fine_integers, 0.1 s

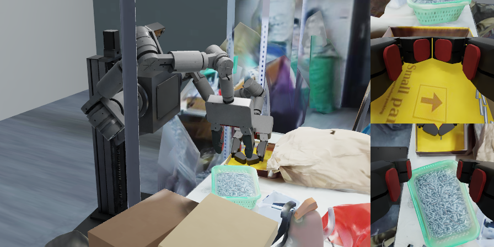R 492 -64 151, 0 45 -89, 100 -1 0, 106. L 511 89 24, 5 -86 -50, -100 -3 -4, 1. Base. Head 0 30. Camera 891 -1706 884, -33 88 -34, 94 35 0
49212,-6411,15138,-19786,-19495,-4626,10600,51109,8942,2360,16069,-15931,9677,143,0,0,0,-2,5239

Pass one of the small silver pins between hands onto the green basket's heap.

49212,-6409,15138,-19764,-19496,-4636,10599,51213,7879,2378,16279,-15725,9897,0,0,0,-2,0,5237
